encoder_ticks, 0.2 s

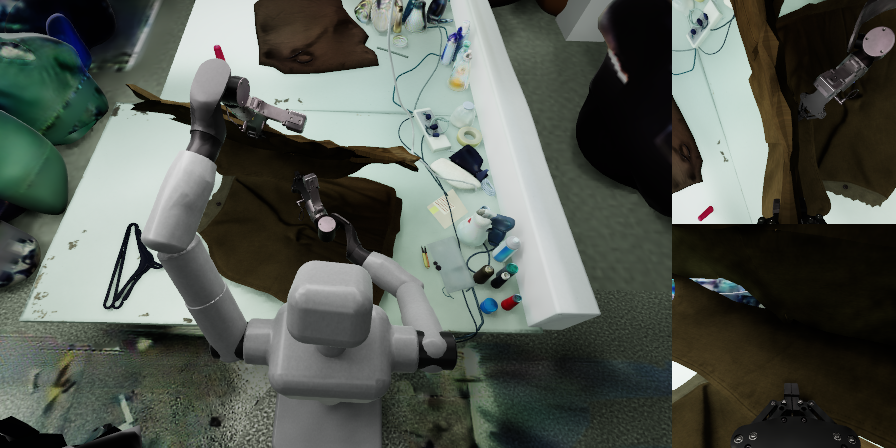R joints 46 1 -62 -67 40 1 -26, 624 155 264, 88 48 0, 48 -88 0, 0. L joints -148 18 148 -51 -60 -3 -80, 556 221 555, 42 -11 -90, -87 24 -43, 21. Camera -149 -1 1288, 49 1 -87, 5 -100 2
2566,2056,1344,1284,2498,2059,1749,0,361,2249,3737,1464,1370,2015,1141,21

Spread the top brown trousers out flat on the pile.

2585,2022,1344,1401,2498,2004,1799,0,361,2249,3737,1464,1370,2015,1142,0
